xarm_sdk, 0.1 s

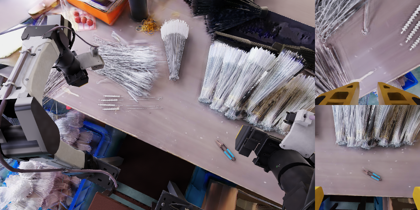R 276 -227 329, 52 2 -86, 4 -100 0, 94. L 273 345 101, -5 -3 -100, -59 -81 5, 18. Camera 150 -2 784, 21 8 -97, 42 -91 1
right.set_servo_cartesian([276.1, -226.5, 328.8, 179.8, -31.1, 2.2])
right.set_gripper_position(850)
left.set_servo_cartesian([273.2, 345.1, 101.1, 177.3, 1.2, -36.2])
left.set_gripper_position(162)

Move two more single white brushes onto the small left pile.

right.set_servo_cartesian([276.2, -226.5, 328.9, 179.8, -31.1, 2.2])
left.set_servo_cartesian([274.3, 303.7, 109.9, 178.9, 0.7, -44.3])
left.set_gripper_position(171)
